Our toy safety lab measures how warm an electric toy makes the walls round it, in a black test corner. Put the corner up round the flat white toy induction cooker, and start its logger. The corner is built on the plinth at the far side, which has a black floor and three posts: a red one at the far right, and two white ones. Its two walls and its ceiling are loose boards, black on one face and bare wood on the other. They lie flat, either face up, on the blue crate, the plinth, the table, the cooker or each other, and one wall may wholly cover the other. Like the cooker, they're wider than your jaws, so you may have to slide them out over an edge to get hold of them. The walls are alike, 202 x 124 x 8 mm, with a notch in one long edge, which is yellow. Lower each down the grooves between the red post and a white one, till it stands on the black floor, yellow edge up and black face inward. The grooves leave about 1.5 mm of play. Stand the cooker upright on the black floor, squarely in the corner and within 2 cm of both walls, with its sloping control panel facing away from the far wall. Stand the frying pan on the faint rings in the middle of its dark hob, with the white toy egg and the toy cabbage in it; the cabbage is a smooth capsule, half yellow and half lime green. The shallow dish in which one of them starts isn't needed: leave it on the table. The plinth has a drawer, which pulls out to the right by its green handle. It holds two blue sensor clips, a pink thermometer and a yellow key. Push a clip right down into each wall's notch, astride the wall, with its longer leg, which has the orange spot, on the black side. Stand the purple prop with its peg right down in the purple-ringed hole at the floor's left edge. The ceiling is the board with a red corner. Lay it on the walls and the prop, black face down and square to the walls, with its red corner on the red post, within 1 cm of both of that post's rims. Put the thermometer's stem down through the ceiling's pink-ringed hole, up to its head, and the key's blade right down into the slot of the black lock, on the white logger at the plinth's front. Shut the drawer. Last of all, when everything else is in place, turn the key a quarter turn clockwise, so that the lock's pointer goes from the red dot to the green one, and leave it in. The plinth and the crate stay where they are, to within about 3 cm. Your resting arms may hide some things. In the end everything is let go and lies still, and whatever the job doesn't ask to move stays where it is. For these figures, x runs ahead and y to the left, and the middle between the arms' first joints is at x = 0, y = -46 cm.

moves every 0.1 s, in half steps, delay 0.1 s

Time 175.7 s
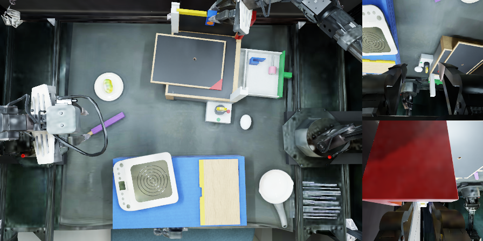C586 R524665338423564508490500401019 L452643258550587506489500599045

R500510498
R501508498
R501510498
R501512498
R500510498
R499508496
R499508496
R501508498
R502508500
R502508500
R502508500
R502508500
R502506500
R502506500
R502506500
R502506500
R502506500
R502508500500500498514
R502506500500500498514
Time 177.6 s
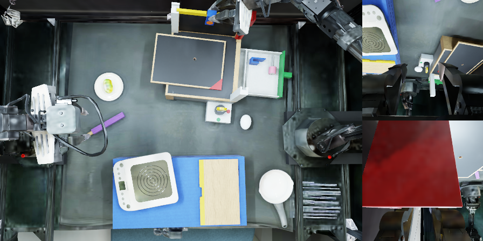C586 R524665338423563508489500401019 L452643258550587506489500599045

R502506500500498498512
R498492500
R496490501
R496488501
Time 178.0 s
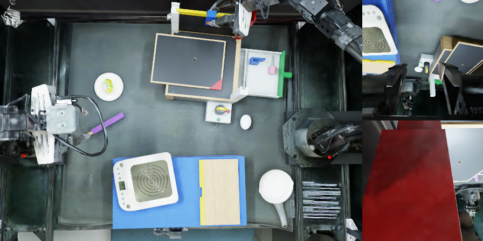C586 R525668338424565507490500400032 L452643258550587506489500599045

R496488501
R497452503
R497420503
R493424473505494495500
R490440443507488486500
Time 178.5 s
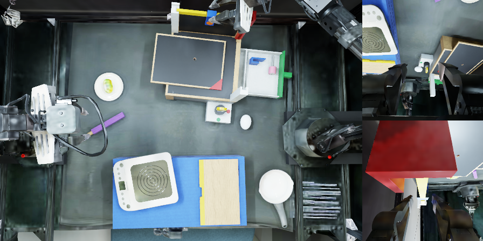C586 R525662338424565506490499400032 L452643258550587506489500599045

R484460426508482482500
R480478414507478480500
R484494415507478480500
R486500415507478480500
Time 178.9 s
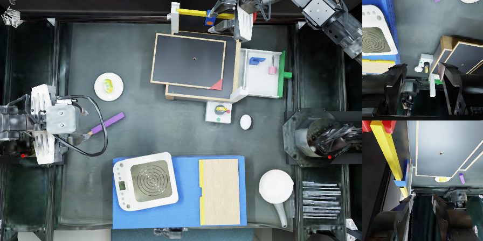C586 R523657326431573501500502400032 L452643258550587506489500599045

R490502434505484486500
R494508433503484487533
R497514429503484485533
R494516413504478483521
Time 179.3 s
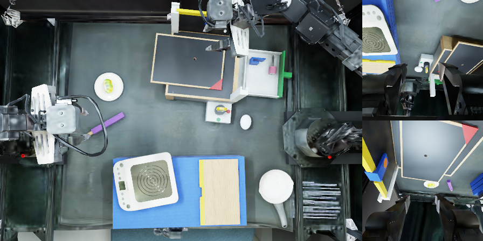C586 R521658315438579496511504401052 L452643258550587506489500599045

R493514430503482485500
R498514431503482485500
R501516426503482485500
R498518412503478485500
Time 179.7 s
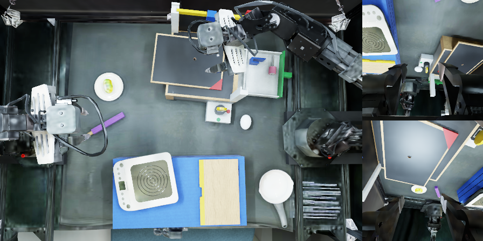C586 R519661302446584491523504403064 L452643258550587506489500599045

R497514429503482487500
R500514432504482489500
R503516427503482487500
R502518413503478485500
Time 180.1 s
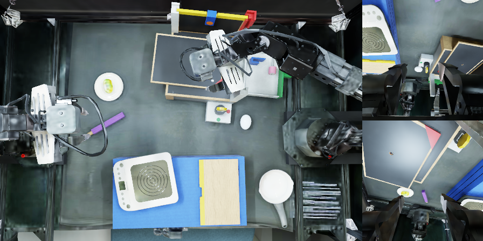C586 R519663290454588487534504406064 L452643258550587506489500599045

R502516430504482489500
R502516432504482489500
R504516429504480489500
R504518415503476487500
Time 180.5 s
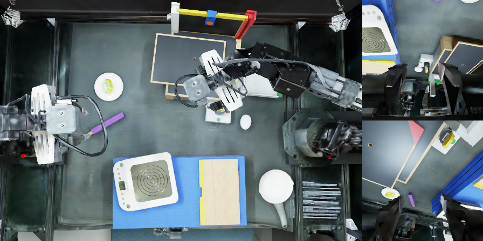C586 R518666278462591483545502411064 L452643258550587506489500599045

R504514431504480491500
R507516433504482491500
R508518428504480489500
R509520416504476489500
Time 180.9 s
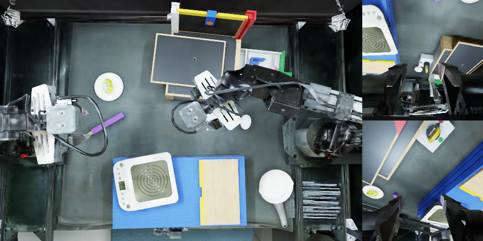C586 R518668267468593481554501416064 L452643258550587506489500599045

R506516431504480491500
R507518435504482491500
R510522430504480489500
R509524418505476488500
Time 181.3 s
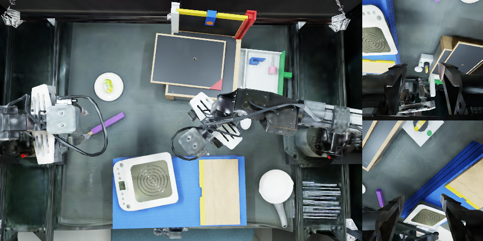C586 R519669254476595479566500425064 L452643258550587506489500599045

R509520434504480491500
R507518435504480493500
R506516431506478492500
R509518418506474490500
